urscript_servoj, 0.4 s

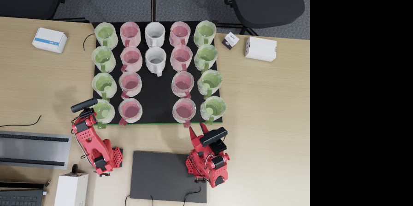R joints -28 -83 29 92 -89, 109 -141 189, 71 37 -60, -46 89 1, 36. L joints -27 -44 18 92 117, 132 265 149, 35 19 -92, 75 -64 16, 19. Camera 2 0 919, 25 1 -97, 6 -100 0
servoj([-0.4951, -1.4530, 0.4975, 1.6007, -1.5486]) # right
rq_move(175) # right
servoj([-0.4750, -0.7702, 0.3194, 1.6112, 2.0338]) # left
rq_move(213) # left

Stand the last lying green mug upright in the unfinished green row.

servoj([-0.4722, -1.0814, 0.4474, 1.4708, 2.0338]) # left
rq_move(186) # left
